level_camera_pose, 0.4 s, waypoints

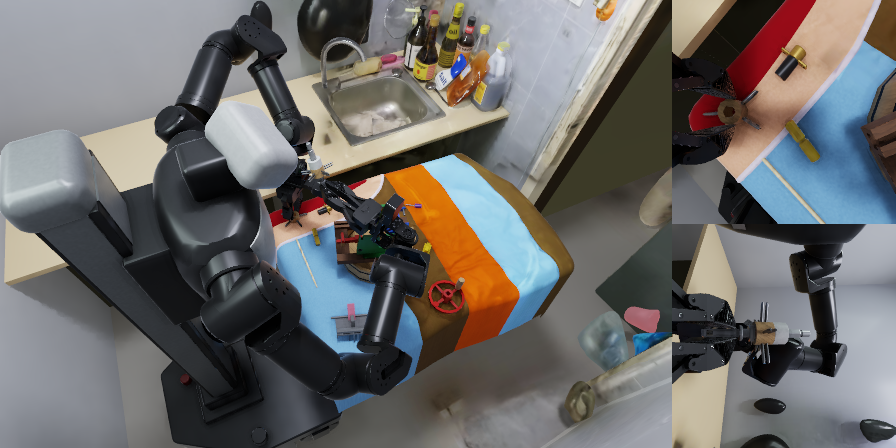R -33 853 718, -77 -14 62, 62 5 78, 11. L -143 1106 810, -1 100 0, -40 0 -92, 34. Camera 1146, 0 82 57, 100 0 0
R492713430423486562562505578011 L464776453499600500460500408034

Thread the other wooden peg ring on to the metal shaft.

R491713430420486558558505581000 L464776453499600500460500408000
